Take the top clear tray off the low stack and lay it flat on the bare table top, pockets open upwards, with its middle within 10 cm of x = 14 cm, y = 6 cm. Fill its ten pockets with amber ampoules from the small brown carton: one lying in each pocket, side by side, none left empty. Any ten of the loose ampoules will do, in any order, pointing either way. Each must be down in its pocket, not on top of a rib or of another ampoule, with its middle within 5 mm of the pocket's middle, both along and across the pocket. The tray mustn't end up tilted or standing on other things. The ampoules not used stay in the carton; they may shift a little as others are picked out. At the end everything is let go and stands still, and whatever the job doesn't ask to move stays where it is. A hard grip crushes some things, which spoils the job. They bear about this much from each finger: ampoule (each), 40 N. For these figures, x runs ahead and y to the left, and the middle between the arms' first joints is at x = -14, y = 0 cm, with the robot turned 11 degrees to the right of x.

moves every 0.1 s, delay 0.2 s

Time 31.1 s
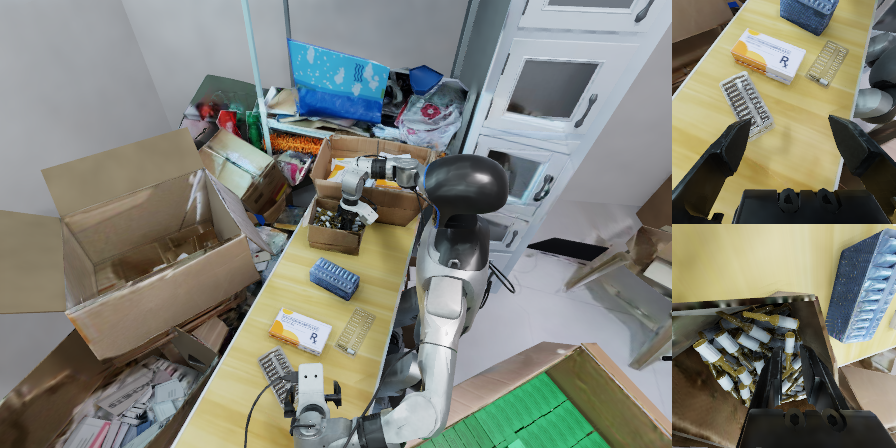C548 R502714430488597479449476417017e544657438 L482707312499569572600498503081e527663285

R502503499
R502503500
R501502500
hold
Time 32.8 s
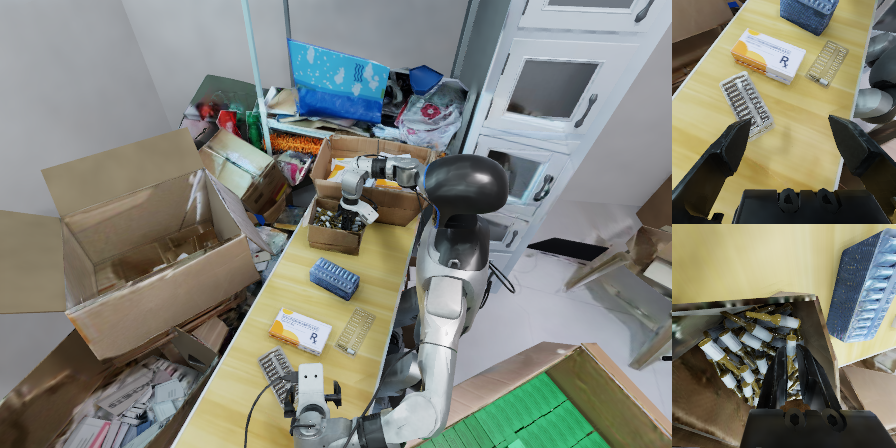C548 R502712430489597480449477417009e545656438 L482707312499569572600498503081e527663285

R503458472499498499500
R504474448498497499500
R504490432498497498500
R505505425
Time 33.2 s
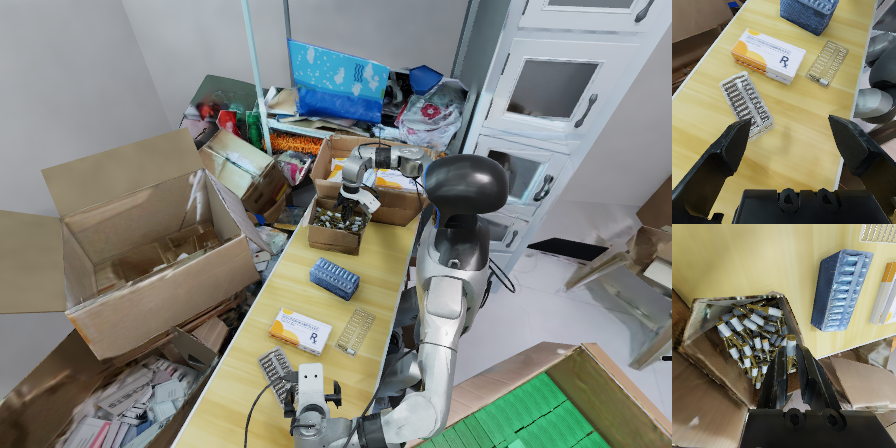C548 R502699426489598481450478416009e546649439 L482707312499569572600498503081e527663285

R504511426500499499500
R503517428
R501521433502499501500
R500524435
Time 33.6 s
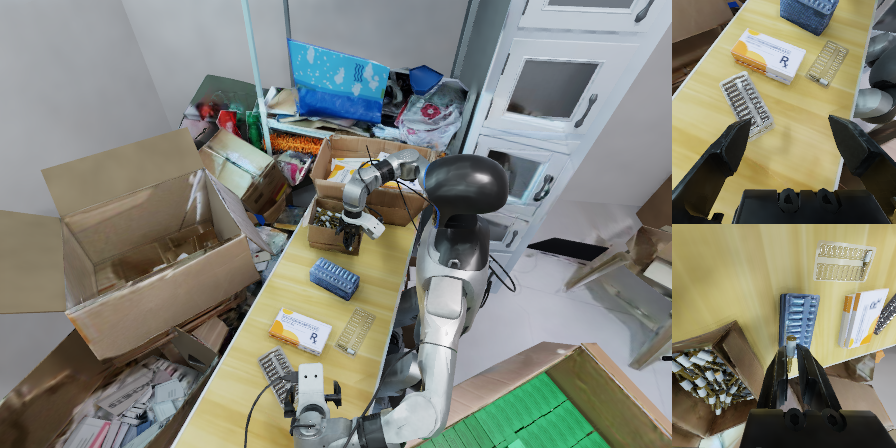C548 R503700399492597478453477415009e542652437 L482707312499569572600498503081e527663285

R499526437502500501500
R499528440
R498528442503502502500
R497526447503502502500
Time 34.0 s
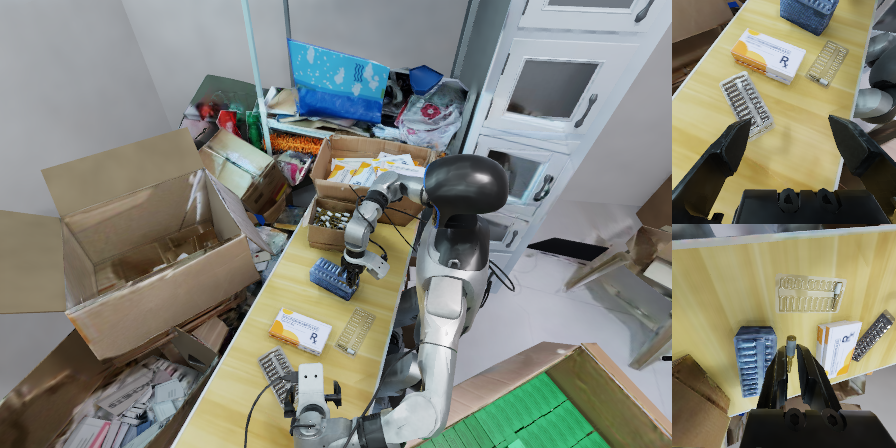C548 R505709373495597477455477414009e530662425 L482707312499569572600498503081e527663285

R496524451502502502500
R495524460502502502500
R495524466501501503500
R496525477
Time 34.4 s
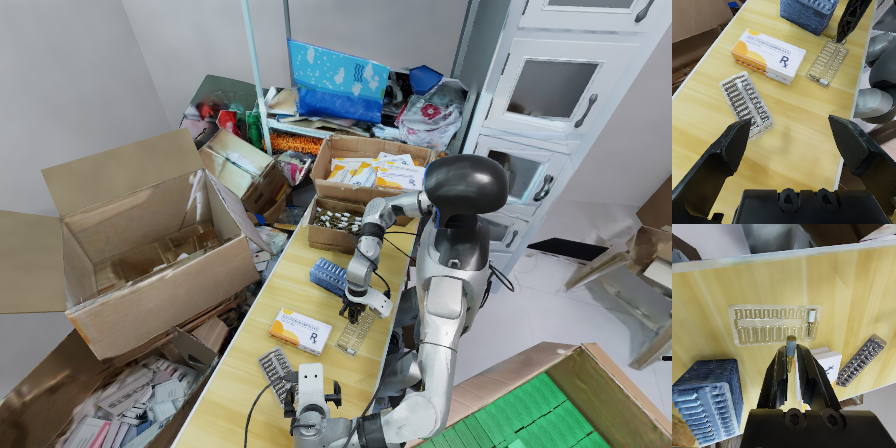C548 R506719353495598478455479414009e523669407 L482707312499569572600498503081e527663285

R497525486
R498521493
R499516496
R500508498
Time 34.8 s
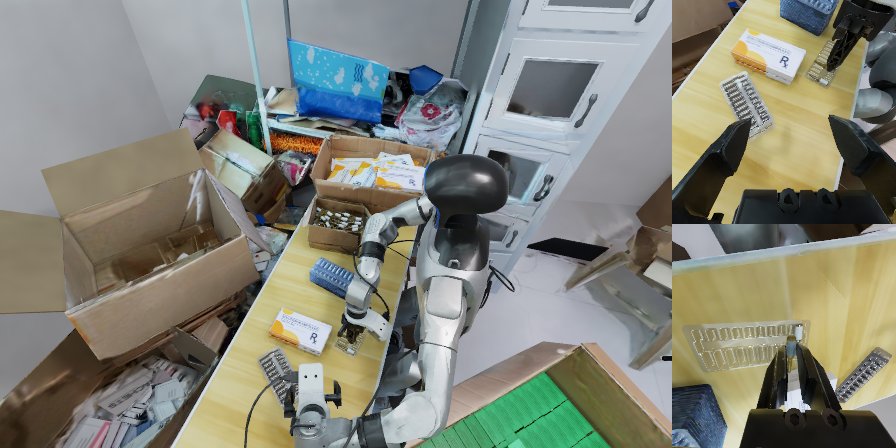C548 R504727346493598480453479414009e523672398 L482707312499569572600498503081e527663285

R501503497
R502500496
R502500496
R502499496
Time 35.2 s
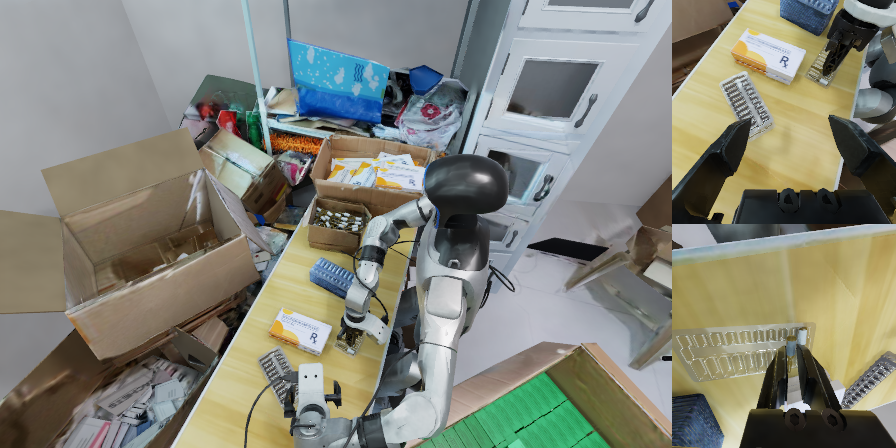C548 R504730346493598480453479414009e524673397 L482707312499569572600498503081e527663285

R502499496
R502499497
R501499498
R501499498
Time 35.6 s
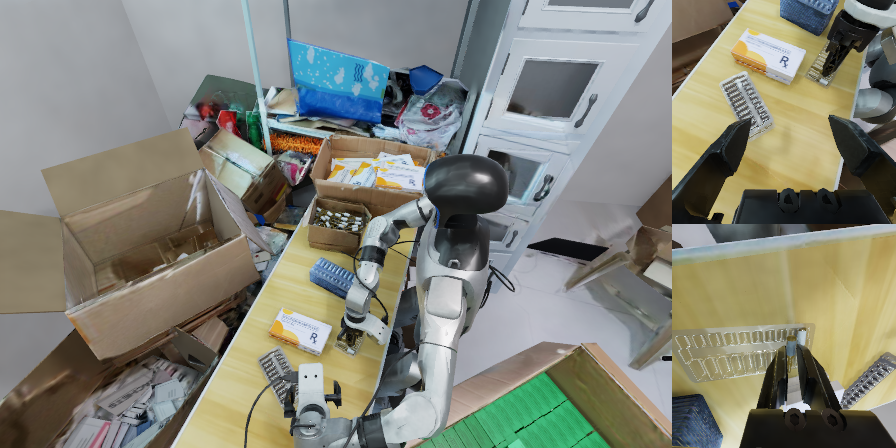C548 R504730345492598480453479414009e524674396 L482707312499569572600498503081e527663285

hold
hold
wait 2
R500500500500500500506
R500500500500500500506
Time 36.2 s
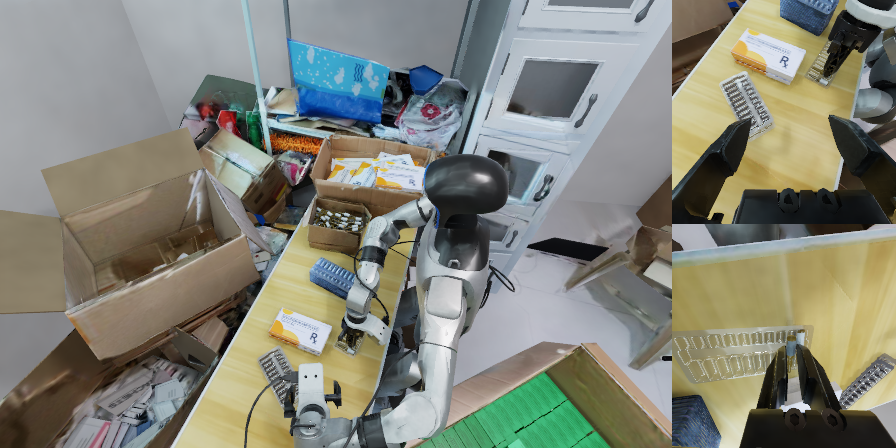C548 R504730345492598479454478414009e524674396 L482707312499569572600498503081e527663285

hold
hold
hold
hold
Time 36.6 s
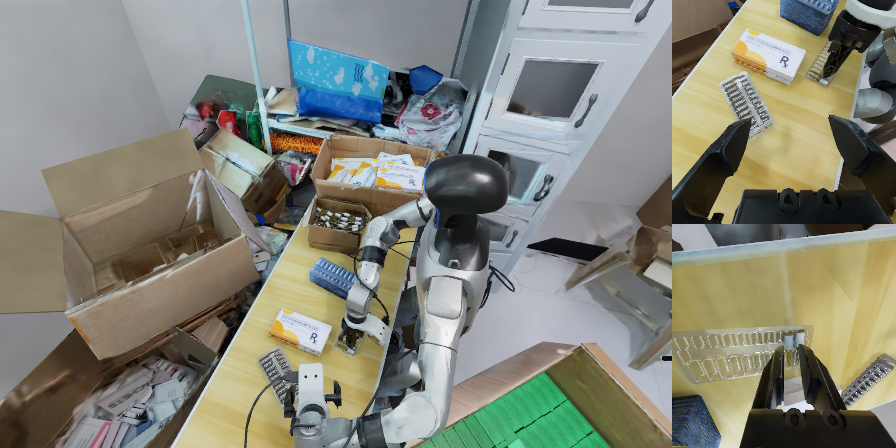C548 R504730345492598479454478414014e524674396 L482707312499569572600498503081e527663285

R500494501
R500488501
R498478509
R496471518
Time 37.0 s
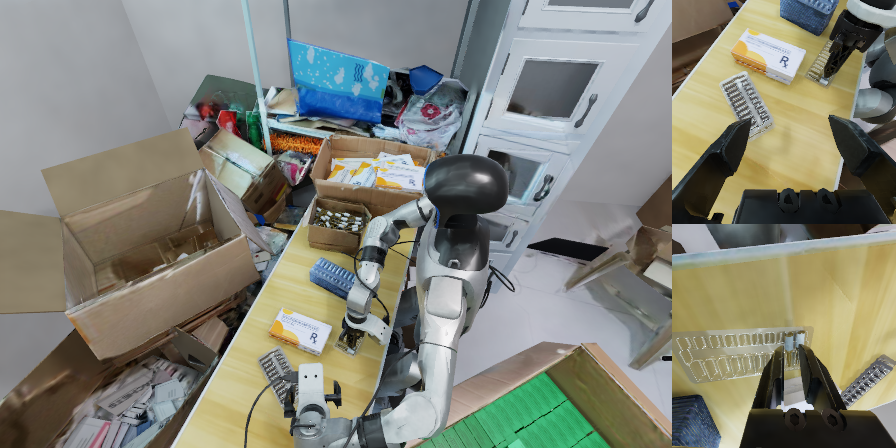C548 R505730345493598479455478413014e524673397 L482707312499569572600498503081e527663285

R496469536501501499500
R497471548502501498500
R497471559503500498500
R497470563504498499500
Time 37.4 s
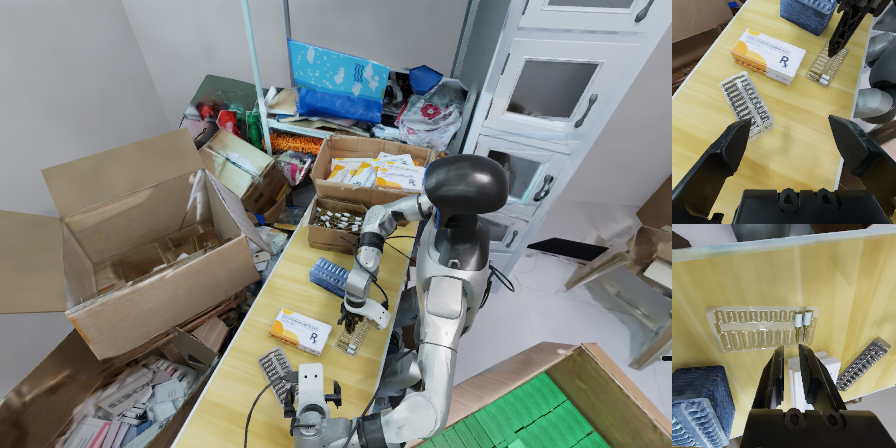C548 R503721354492598482454480413014e523669406 L482707312499569572600498503081e527663285

R497469564506497499500
R497470564507497498500e516462539
R497471565509497497500e517460532
R497472567510498496500
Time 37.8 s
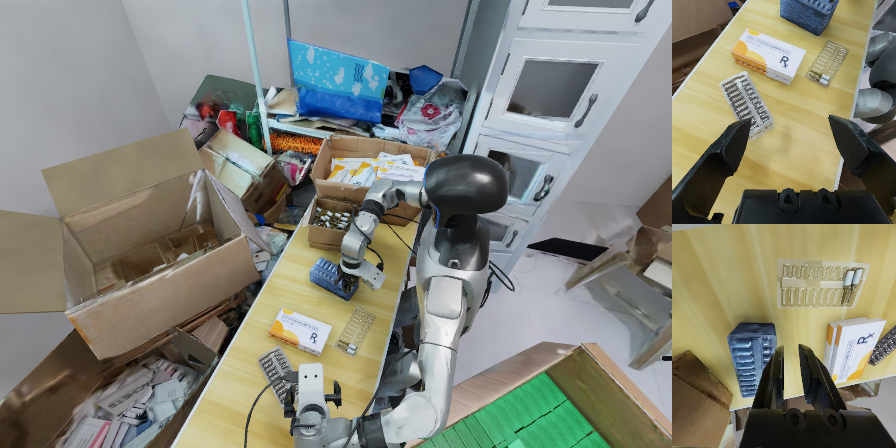C548 R502712379493599490453488412014e528661423 L482707312499569572600498503081e527663285

R499478569512498495500
R496479572514499496500
R494485573516499497500
R494491573517500497500
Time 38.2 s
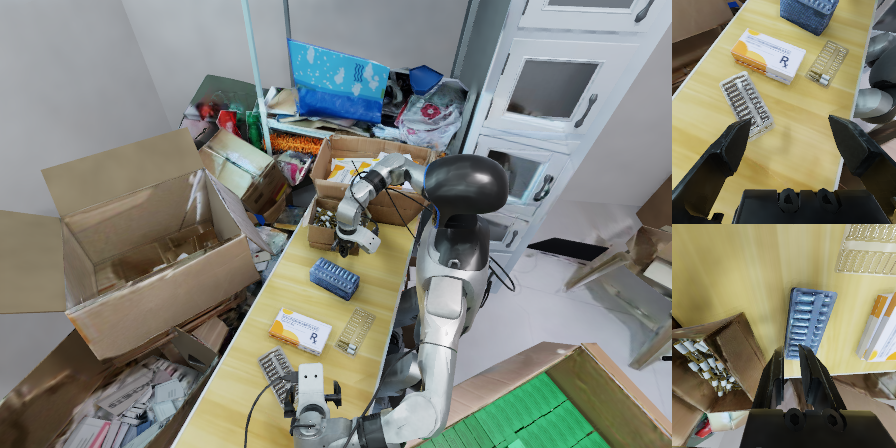C548 R501703404497600505456503410014e534649432 L482707312499569572600498503081e527663285

R495499567514500497500e503487501
R495503560512501498500e500490500
R497504547507502499500
R499505538504502499500
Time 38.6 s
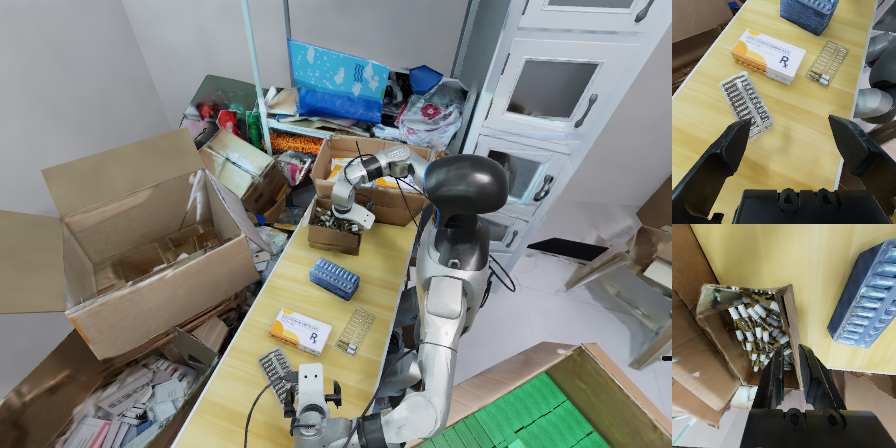C548 R499701426501598522458520411014e536645434 L482707312499569572600498503081e527663285

R499502522
R500500513
R501499506
R500498505
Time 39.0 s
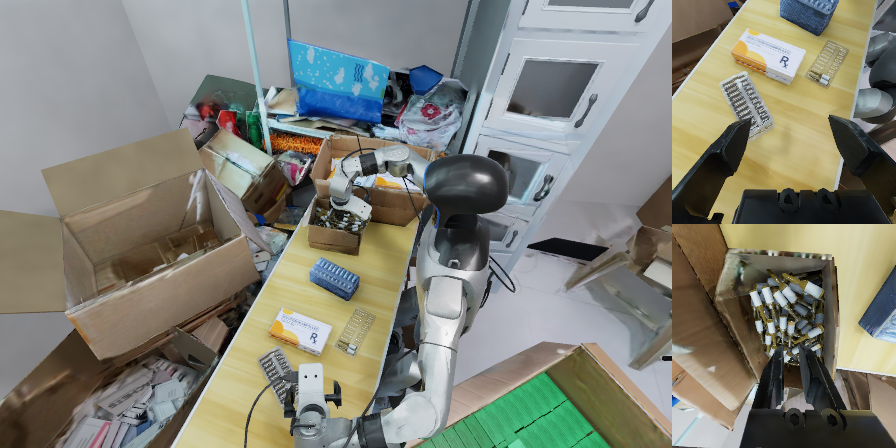C548 R498703437502596526459525412014e536644434 L482707312499569572600498503081e527663285

R500498504
R500498505
R500498504
R500498503
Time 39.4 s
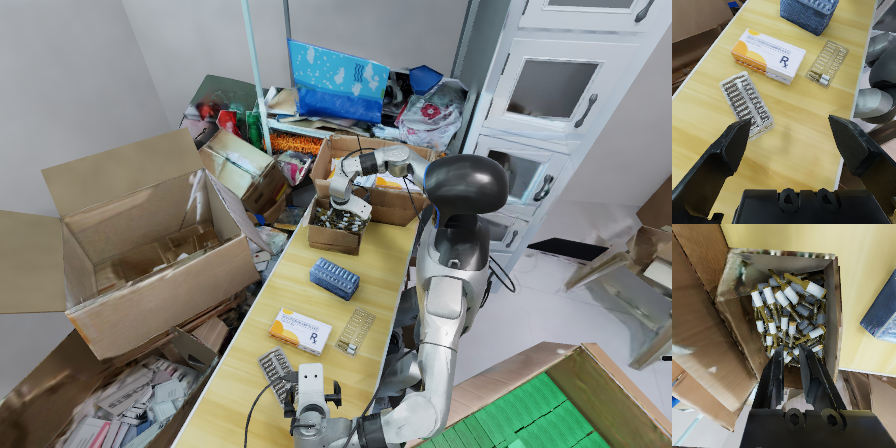C548 R499703437502596526459525412014e536644434 L482707312499569572600498503081e527663285

R500499502
hold
hold
hold
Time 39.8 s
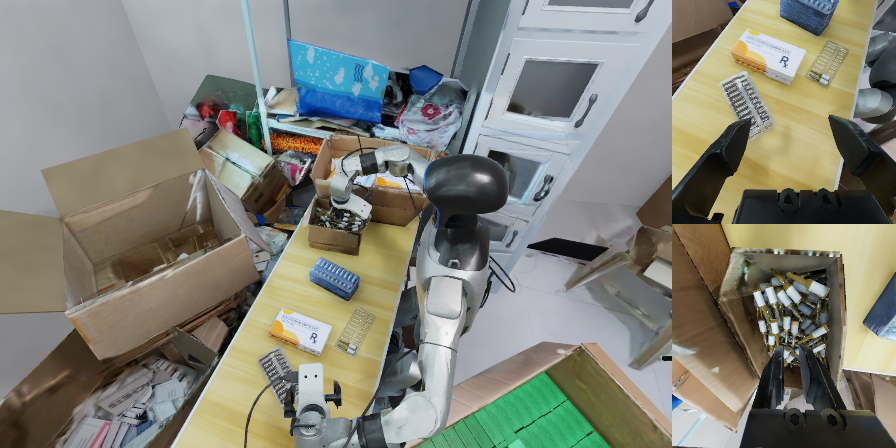C548 R499703438502596527458525413014e536645434 L482707312499569572600498503081e527663285

hold
R500508500500501501500
R501517501
R501523501500502500500
R500523500
R499520499
R501518501
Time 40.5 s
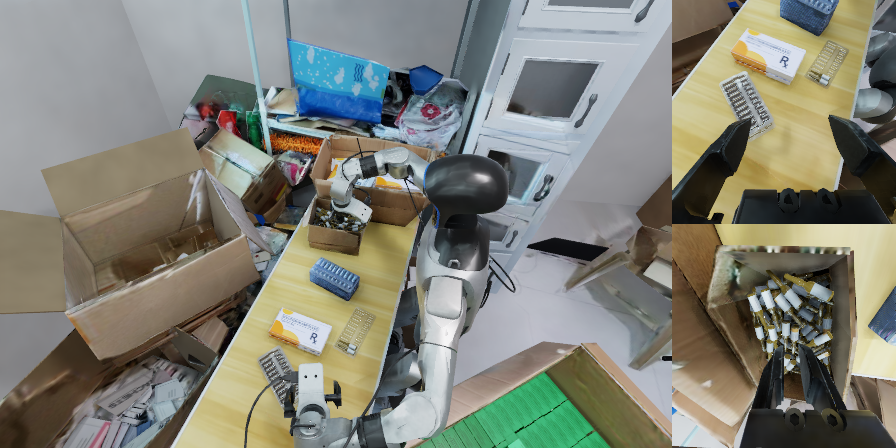C548 R499708438502597526456524413014e536647434 L482707312499569572600498503081e527663285

R501515500
R501512500
R501507499
R501505499
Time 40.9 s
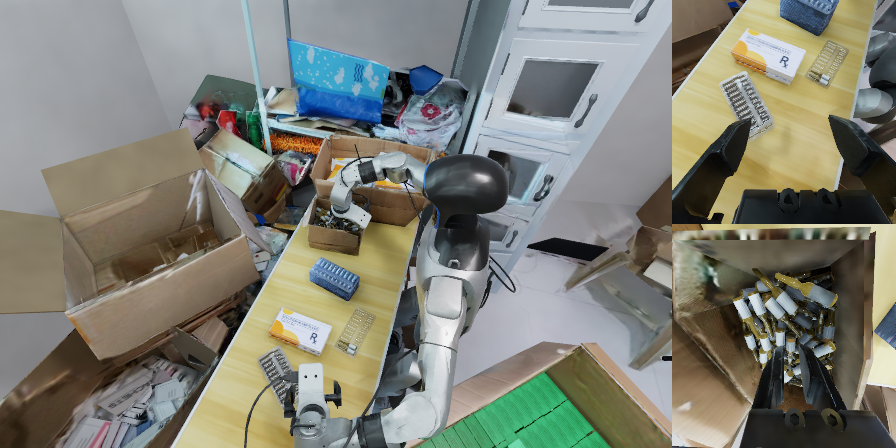C548 R499713438502597526456524414014e535650434 L482707312499569572600498503081e527663285

R501504499
R502503499
R502503499
R502503498
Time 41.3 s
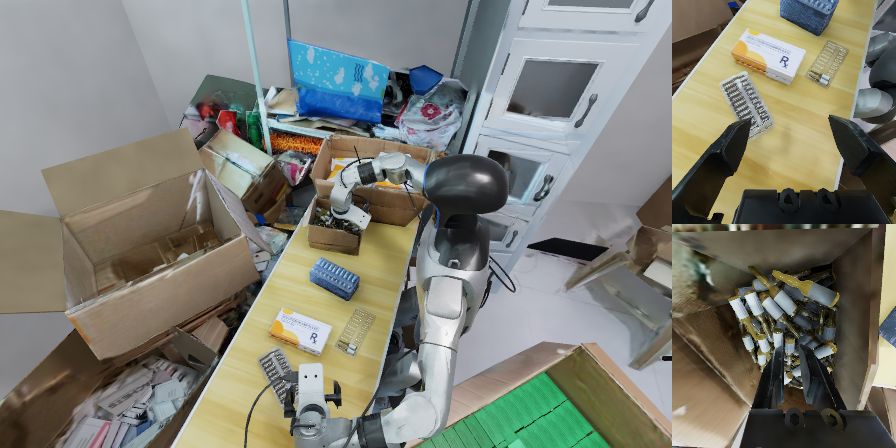C548 R499714438502597526455524414014e535650433 L482707312499569572600498503081e527663285

R502502499
hold
hold
hold
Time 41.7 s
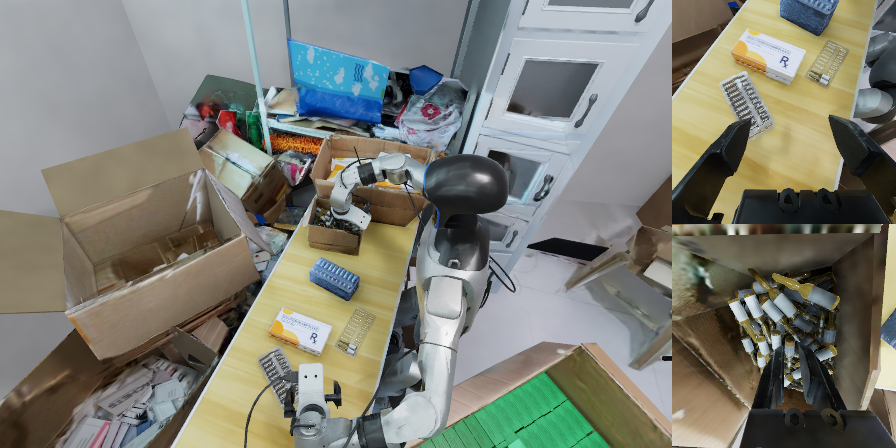C548 R499715438502597526456524414014e535650433 L482707312499569572600498503081e527663285

hold
R500501500500500500492
R500500500500500500492
hold
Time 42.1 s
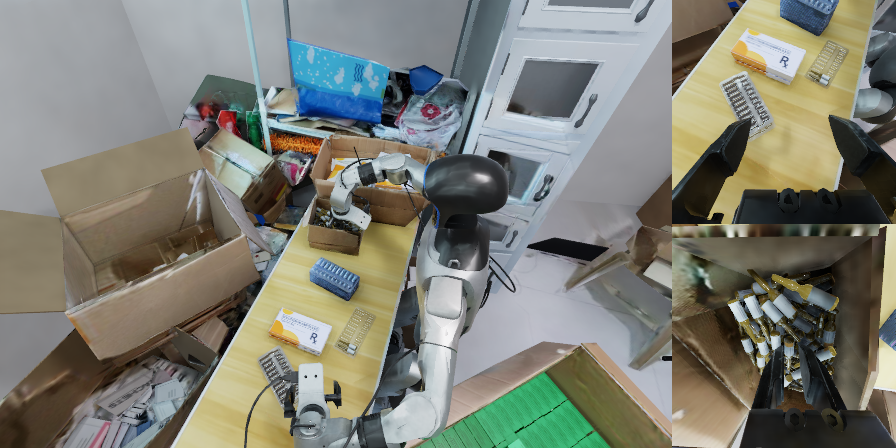C548 R499715438502597526456524414012e535650433 L482707312499569572600498503081e527663285

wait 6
R500493500
R500487500
R499473499
R499463498
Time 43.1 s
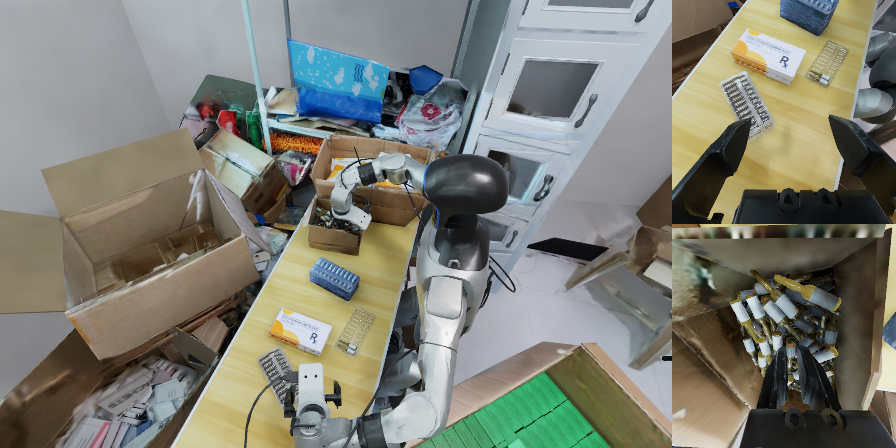C548 R499714439503596527456525414009e535650434 L482707312499569572600498503081e527663285

R500464478494500503500
R502469458490500504500
R504483436486500506500
R504493425484500507500
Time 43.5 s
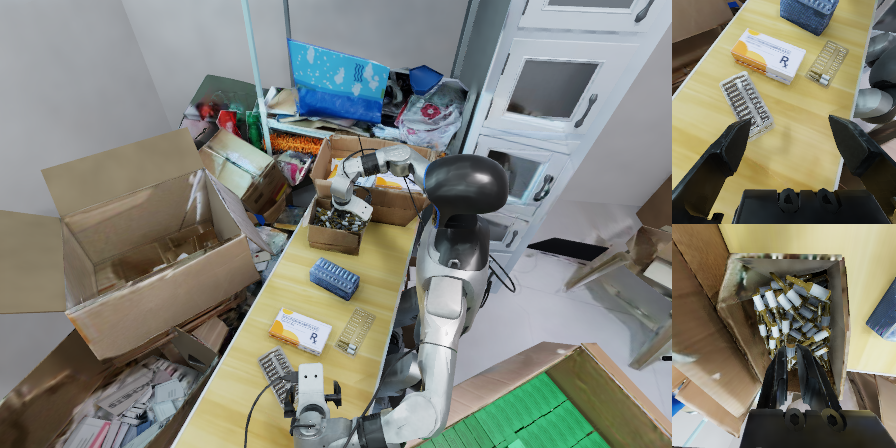C548 R500703436502597525455524414009e537645435 L482707312499569572600498503081e527663285

R505503421484501508500
R506509423485501507500
R505515423486501507500
R504517426488501507500
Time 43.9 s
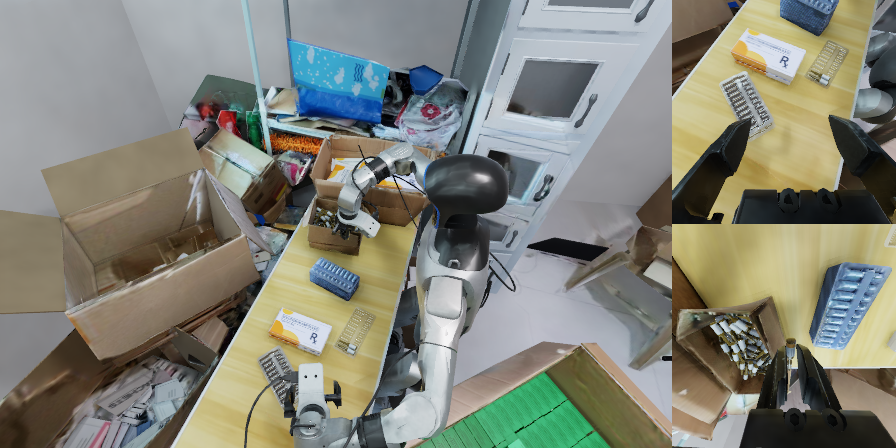C548 R502702412495599509455506411009e537645435 L482707312499569572600498503081e527663285

R503519429489502507500
R503521432491502507500
R503523434493503506500
R503522435494503505500
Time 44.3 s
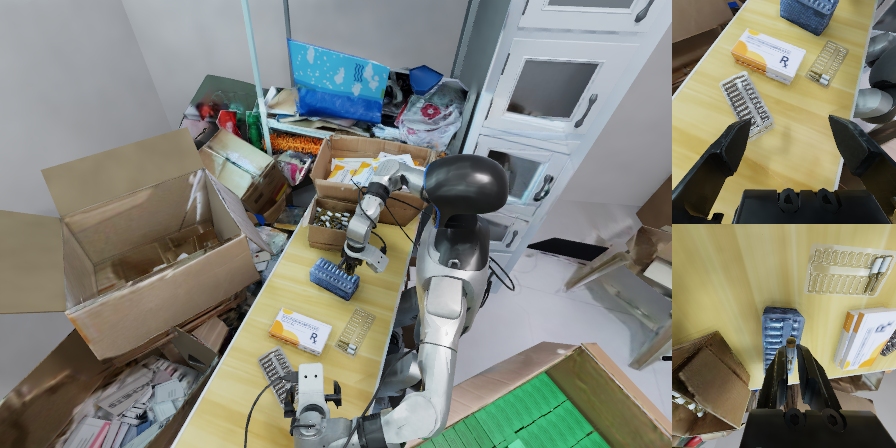C548 R504709384489599494455490411009e529654427 L482707312499569572600498503081e527663285

R502521443496503504500
R500520448497503504500
R499520457498503503500
R499521463498502502500
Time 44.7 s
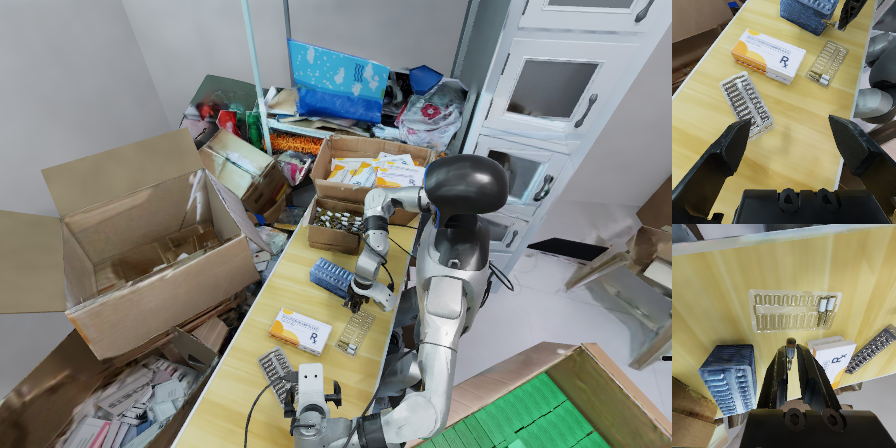C548 R506717361485598487455482412009e522665411 L482707312499569572600498503081e527663285

R499523476
R499524484
R500520491
R500515494
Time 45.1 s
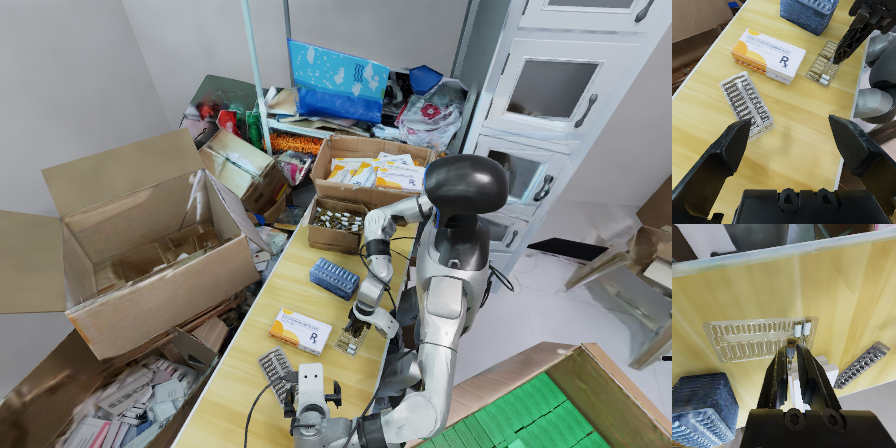C548 R506725349483598486453480414009e522670399 L482707312499569572600498503081e527663285

R501507496
R502502495
R503499495
R503499495
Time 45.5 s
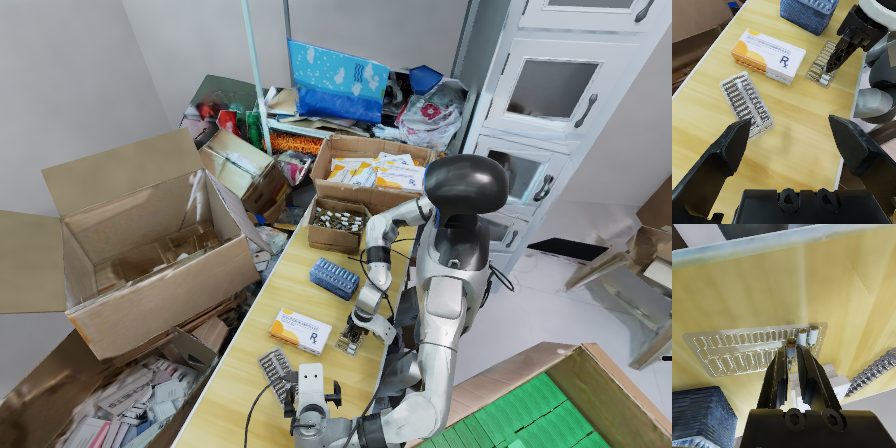C548 R506731348482598487452480414009e523673397 L482707312499569572600498503081e527663285

R503499495
R503499495
R502499495
R501499497
R501499498
hold
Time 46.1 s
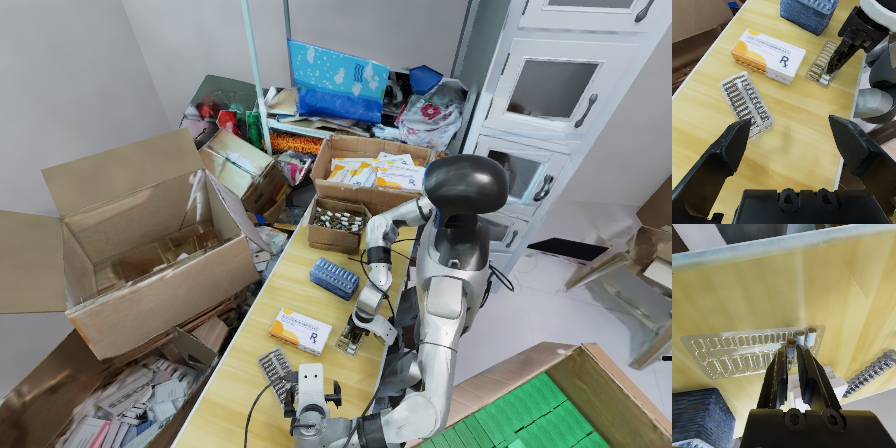C548 R506731348482597486454479414009e523673397 L482707312499569572600498503081e527663285

hold
hold
hold
R500500500500501500506
R500500500500500500506
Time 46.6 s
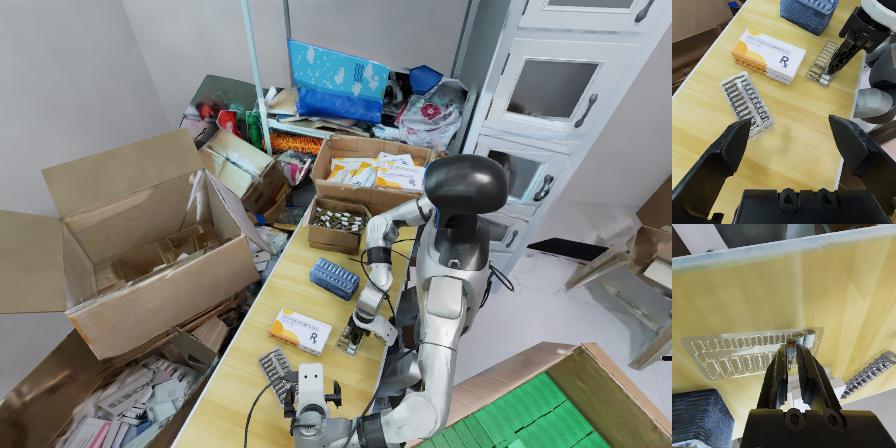C548 R506730347482597486454479414009e523673397 L482707312499569572600498503081e527663285

hold
hold
hold
hold
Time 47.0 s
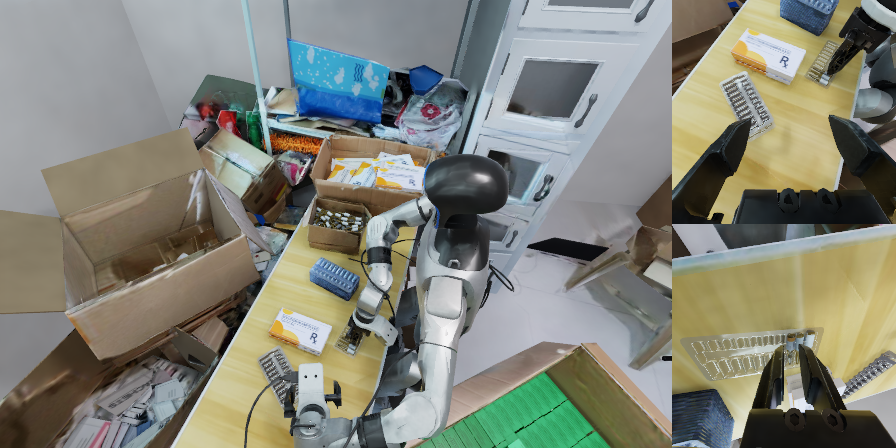C548 R507730347482597486454479414014e524673397 L482707312499569572600498503081e527663285

R499494501
R499487501
R498477510
R496471519500502500500
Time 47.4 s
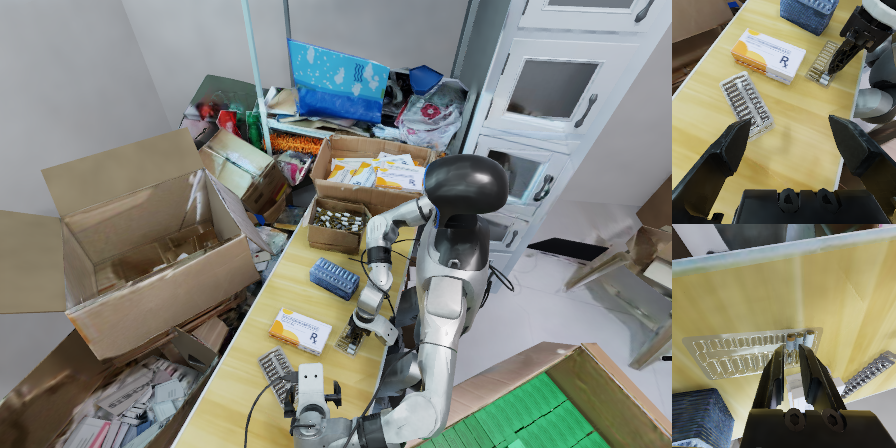C548 R507730347483597485454479414014e523673397 L482707312499569572600498503081e527663285

R493471537501503499500
R491473549500504498500
R490473560501505498500
R490472563501506497500
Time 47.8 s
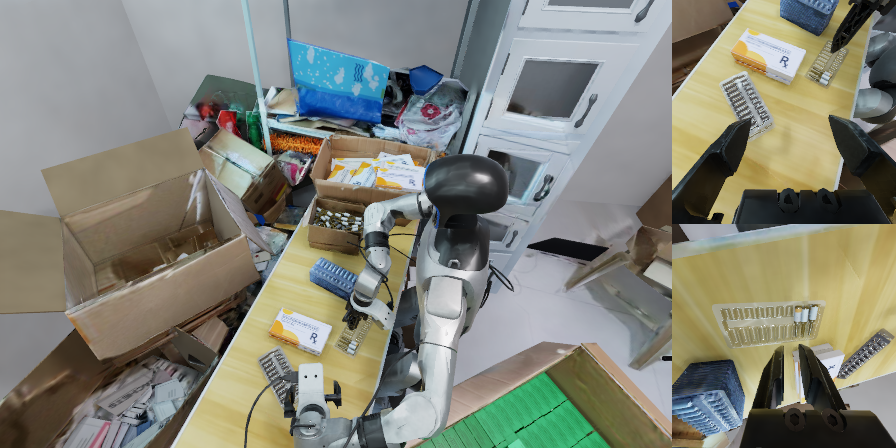C548 R504721357481597487452480415014e522667406 L482707312499569572600498503081e527663285

R490471563501508497500
R489472563501510496500
R488472564501513496500
R487472566502515496500
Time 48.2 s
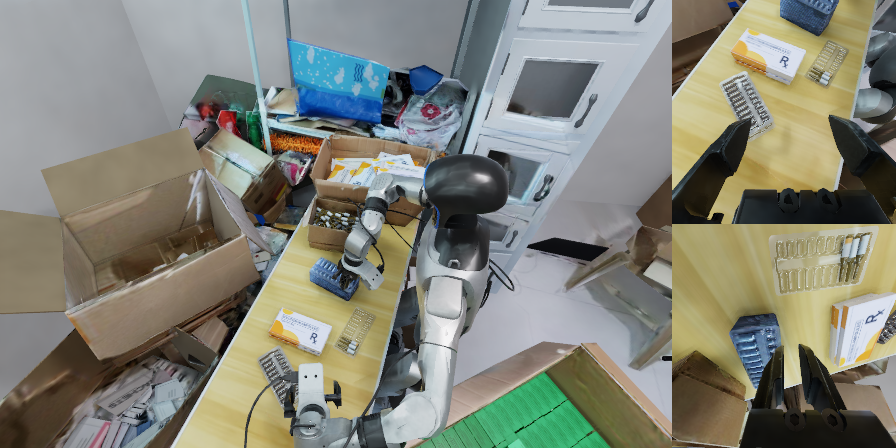C548 R500712382483598493441484421014e528659425 L482707312499569572600498503081e527663285

R485475569503518496500
R484477570504520495500
R484484571504523495500
R484490572504525495500
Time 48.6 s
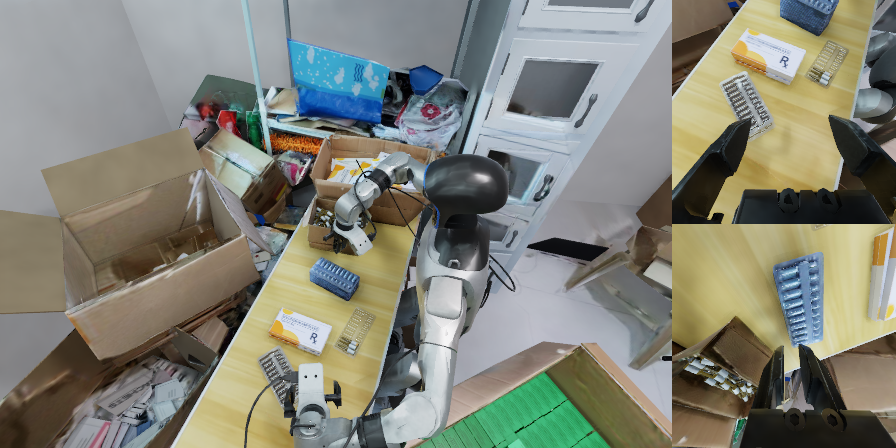C548 R496703407487599501427491433014e537650435 L482707312499569572600498503081e527663285

R486498566504522496500
R488503559503518497500
R492505545502511498500
R494504537502506500500
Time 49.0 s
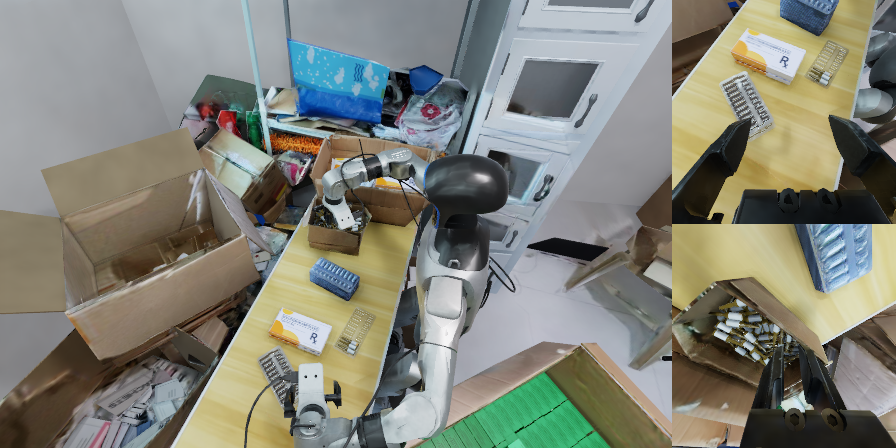C548 R491701429495599508412499453014e537648435 L482707312499569572600498503081e527663285

R496500523501503501500
R498498513
R499496506
R499496504
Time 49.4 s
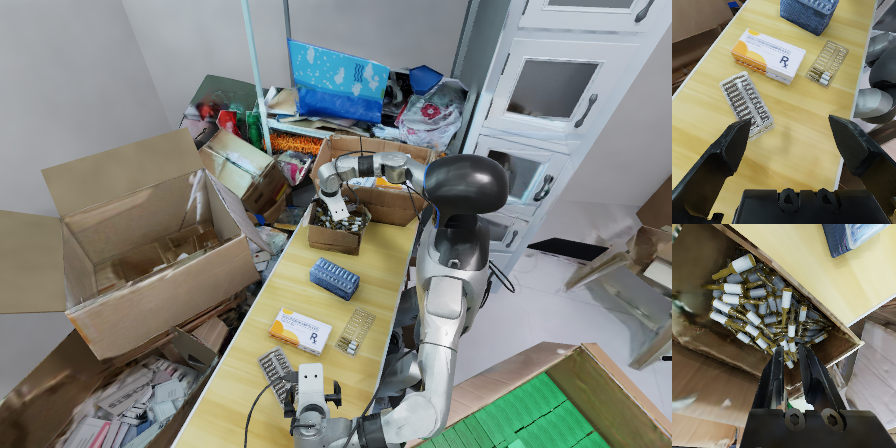C548 R489704439497599510409501459014e534649433 L482707312499569572600498503081e527663285

R499496504
R499497503
R500498503
hold
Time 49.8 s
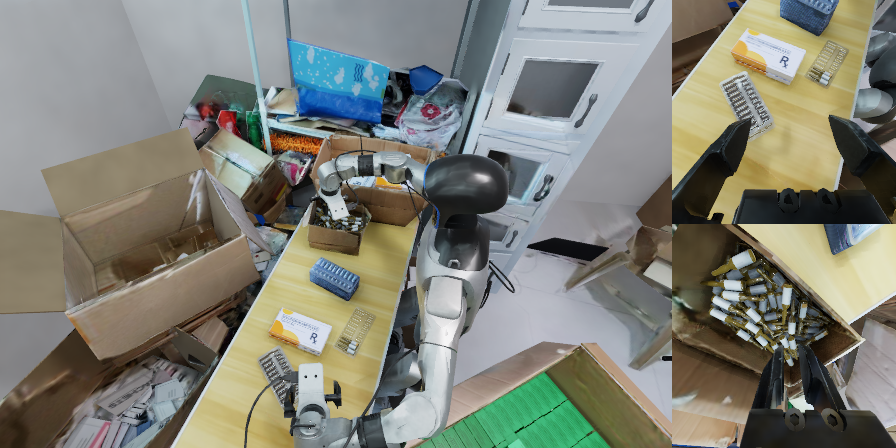C548 R489703440497599510409501459014e534649433 L482707312499569572600498503081e527663285

hold
hold
hold
R499509500500499500500
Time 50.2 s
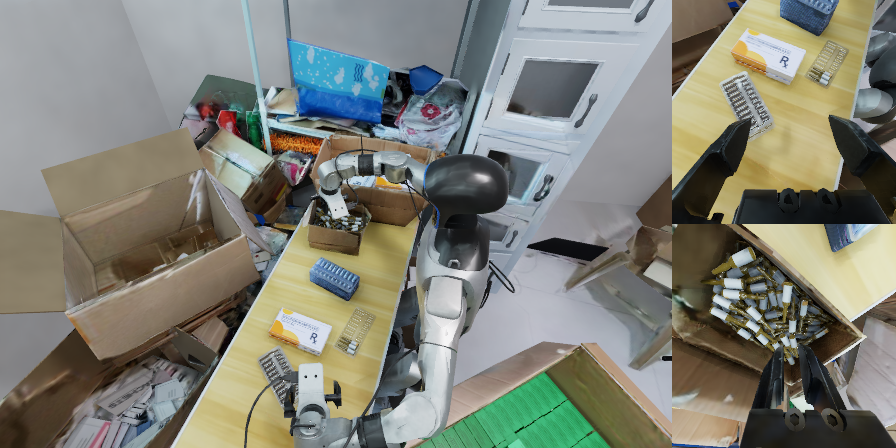C548 R489703440497599510408501460014e534649433 L482707312499569572600498503081e527663285

R498518499
R498524500501498500500
R500525501501497499500
R501522502
R502519502
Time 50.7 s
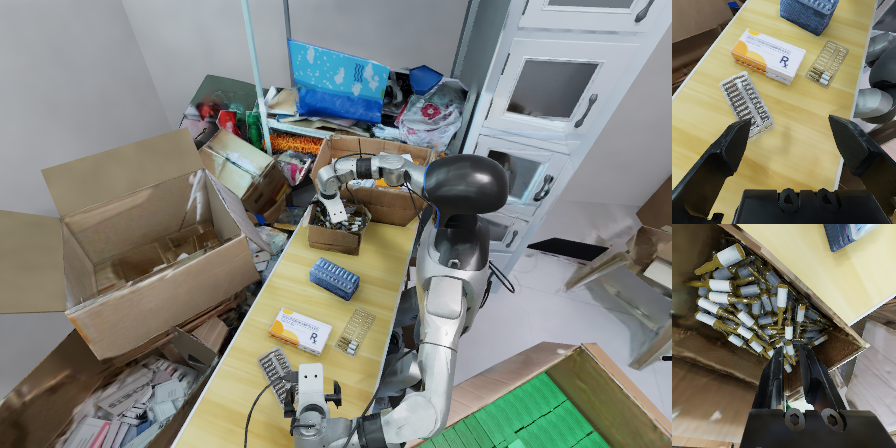C548 R488708440495599509409499459014e533651432 L482707312499569572600498503081e527663285

R503516502
R503513501
R503509500
R503506500
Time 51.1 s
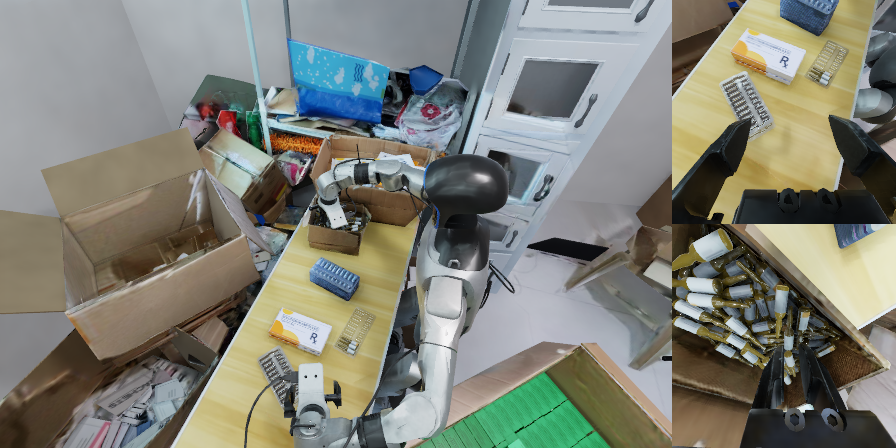C548 R487713440495599509409499458014e532654430 L482707312499569572600498503081e527663285

R503505500
R503505500
R503505500
R504505500
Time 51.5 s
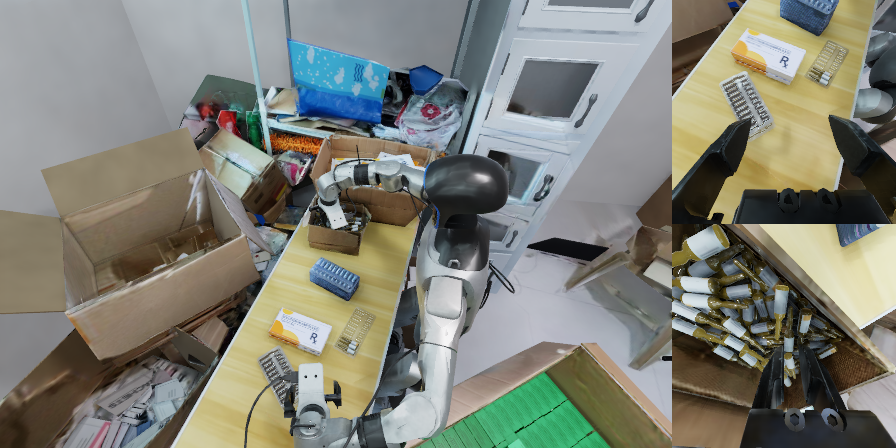C548 R487714440494599509409499458014e531654430 L482707312499569572600498503081e527663285

R503504499
R503504499
R504504500
R503504499
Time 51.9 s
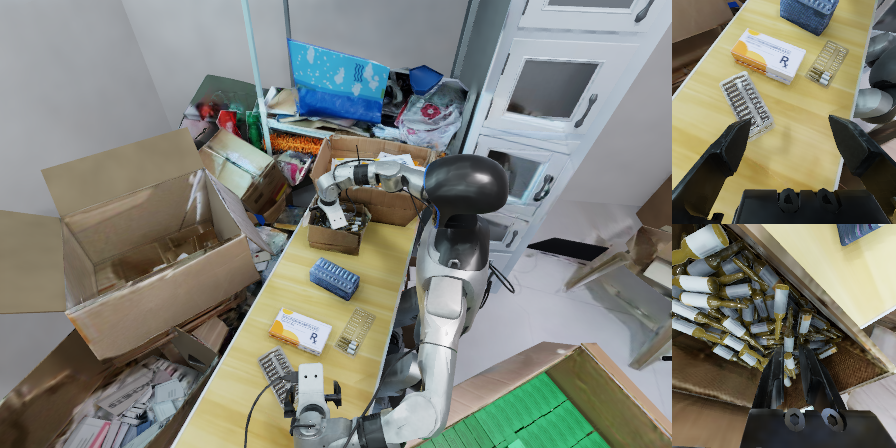C548 R487714440494599509409499457014e532654430 L482707312499569572600498503081e527663285

R503504499
R503504500
R503504500
R503504500
R503504500
R503504500
R507495500500500498505
R510486500500500498505
R513478498501492498500
R510472497500486500500
R508474496501476499500
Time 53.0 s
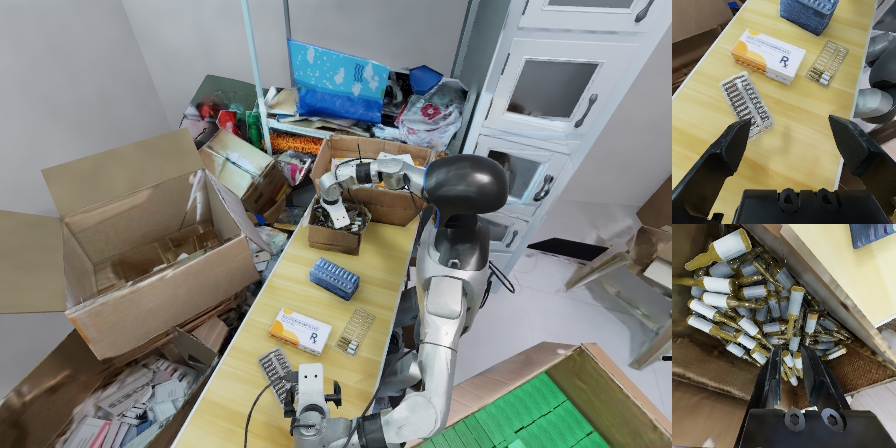C548 R491713441498599511410503456018e534653432 L482707312499569572600498503081e527663285

R506478495501470498500
R509483498503467498500
R513486502504467497500
R514491502504469497500
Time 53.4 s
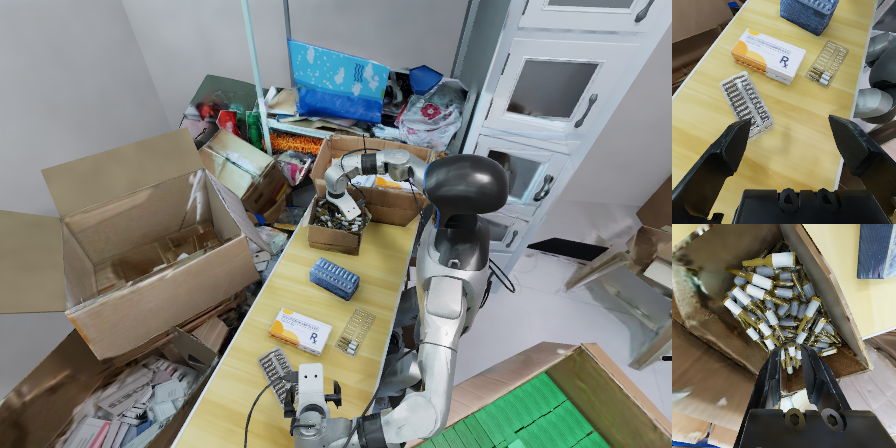C548 R495705441498599512426506433019e537648435 L482707312499569572600498503081e527663285

R514495500503471498500
R508497501502482499500
R502496500501491501500
R497496499
